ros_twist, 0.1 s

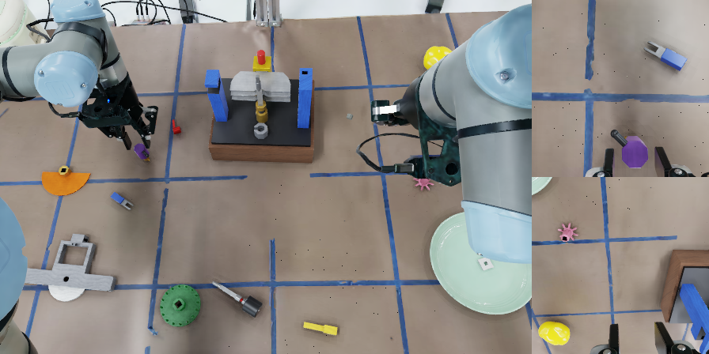R 508 -214 290, 42 0 -91, -1 100 0, 33. L 613 289 66, -26 -2 -97, -4 100 0, 38. Camera 177 -28 802, 42 4 -91, -1 -100 -5

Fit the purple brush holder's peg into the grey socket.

right_twist: {linear: {x: 0.000, y: 0.000, z: 0.000}, angular: {x: 0.00, y: 0.00, z: 0.00}}
right_gripper: {position: 0.034}
left_twist: {linear: {x: -0.003, y: 0.000, z: -0.010}, angular: {x: 0.00, y: 0.00, z: 0.00}}
left_gripper: {position: 0.037}
